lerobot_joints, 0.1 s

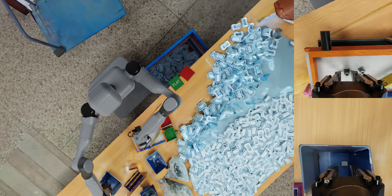R joints -126 -41 43 49 -139 -28 61, 506 -601 43, 0 0 -100, -99 -10 0, 27. L joints 136 84 -101 -96 11 -19 63, 444 -119 79, 24 -9 -97, 36 93 1, 23. Camera 153 167 2011, 3 -2 -100, 69 72 1
{"right_j1.pos": -126.0, "right_j2.pos": -41.4, "right_j3.pos": 43.1, "right_j4.pos": 49.4, "right_j5.pos": -138.7, "right_j6.pos": -28.0, "right_j7.pos": 60.7, "right_grip.pos": 31, "left_j1.pos": 135.6, "left_j2.pos": 83.6, "left_j3.pos": -100.6, "left_j4.pos": -95.6, "left_j5.pos": 11.2, "left_j6.pos": -19.5, "left_j7.pos": 62.6, "left_grip.pos": 26}

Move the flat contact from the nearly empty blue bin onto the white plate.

{"right_j1.pos": -129.2, "right_j2.pos": -41.7, "right_j3.pos": 43.6, "right_j4.pos": 48.3, "right_j5.pos": -138.6, "right_j6.pos": -28.3, "right_j7.pos": 58.8, "right_grip.pos": 32, "left_j1.pos": 135.6, "left_j2.pos": 83.6, "left_j3.pos": -100.6, "left_j4.pos": -95.6, "left_j5.pos": 11.2, "left_j6.pos": -19.5, "left_j7.pos": 62.6, "left_grip.pos": 27}
